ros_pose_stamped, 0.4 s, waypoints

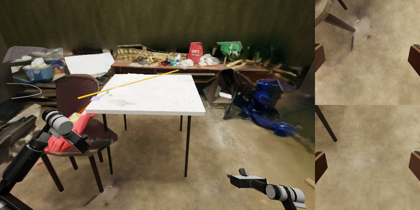R 700 -457 -291, 73 2 -69, 3 -100 -1, 74. L 687 390 -83, 29 -9 -95, -54 -84 -8, 74. Base. Camera 125 0 517, 87 1 -49, 2 -100 0
right_pose: {position: {x: 0.7002, y: -0.4570, z: -0.2910}, orientation: {x: -0.918, y: -0.010, z: -0.395, w: 0.009}}
right_gripper: {position: 0.0740}
left_pose: {position: {x: 0.6867, y: 0.3904, z: -0.0834}, orientation: {x: 0.946, y: -0.283, z: 0.155, w: 0.003}}
left_gripper: {position: 0.0740}
base: {forward: 0.0000, left: 0.0000, turn_left: 0.000}

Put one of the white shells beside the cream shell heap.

right_pose: {position: {x: 0.7003, y: -0.4570, z: -0.2909}, orientation: {x: -0.918, y: -0.010, z: -0.395, w: 0.009}}
left_pose: {position: {x: 0.7278, y: 0.3543, z: 0.0656}, orientation: {x: 0.900, y: -0.435, z: 0.012, w: 0.003}}
base: {forward: 0.0000, left: 0.0000, turn_left: -0.001}
